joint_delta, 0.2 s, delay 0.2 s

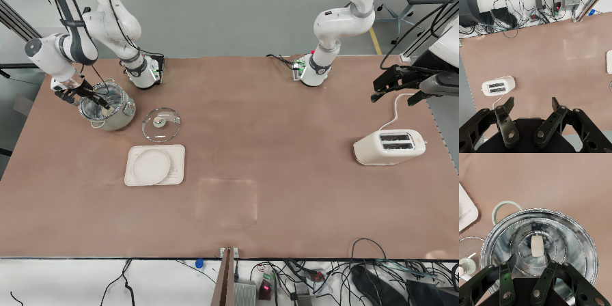R joints -7 -30 -30 -173 -19 145 12, 261 -668 122, 1 4 -100, -46 -88 -4, 66. L joints 5 -3 -15 -86 1 86 -1, 533 448 515, 3 1 -100, -13 -99 -1, 84. Camera 827 29 935, -34 -2 -94, 0 100 -2

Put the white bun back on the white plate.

R487511504506471505511501 L500500500500500500500501
